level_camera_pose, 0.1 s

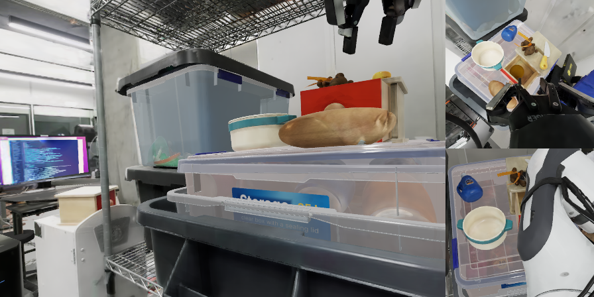R 222 -139 361, 15 82 55, 98 -19 3, 50. Camera 269, 0 2 100, 100 5 0
R556465340515582555598481503050

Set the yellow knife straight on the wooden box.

R564465348521582554598485485050
